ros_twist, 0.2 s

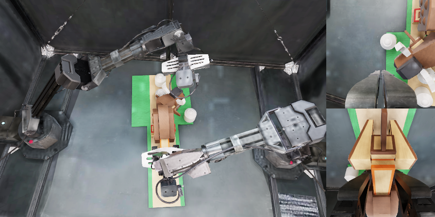R -53 -17 110, 41 5 -91, -14 99 -1, 31. L 165 -87 209, -16 -27 -95, -12 96 -25, 0. Camera -260 -17 867, 44 2 -90, 8 -100 1

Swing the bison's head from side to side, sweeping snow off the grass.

right_twist: {linear: {x: 0.024, y: 0.004, z: 0.001}, angular: {x: 0.00, y: 0.00, z: 0.00}}
right_gripper: {position: 0.000}
left_twist: {linear: {x: 0.008, y: -0.009, z: -0.024}, angular: {x: 0.00, y: 0.00, z: 0.00}}
left_gripper: {position: 0.000}
